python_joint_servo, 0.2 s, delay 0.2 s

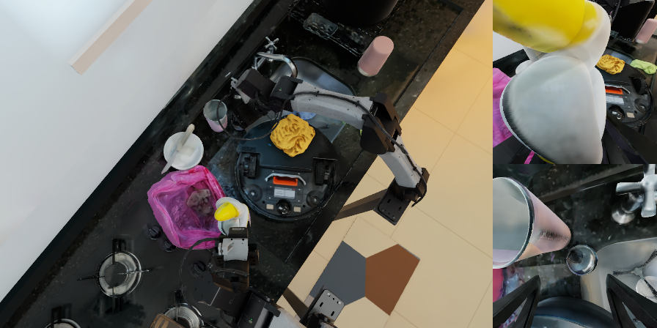R joints 11 136 119 -45 -5 23, 563 -123 236, 44 17 -88, -12 -96 -25, 77. L joints 11 76 53 -23 55 36, 343 176 375, 55 -72 -42, -78 -63 6, 50. Camera 297 198 1135, 16 -21 -96, -79 -61 0
right.servo_j([0.196, 2.377, 2.081, -0.784, -0.084, 0.394])
right.gripper.move(0.077)
left.servo_j([0.193, 1.321, 0.924, -0.401, 0.954, 0.626])
left.gripper.move(0.050)

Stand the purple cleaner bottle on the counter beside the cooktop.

right.servo_j([0.198, 2.420, 2.116, -0.769, -0.103, 0.417])
right.gripper.move(0.079)
left.servo_j([0.372, 1.103, 0.811, -0.556, 1.076, 0.762])
left.gripper.move(0.032)
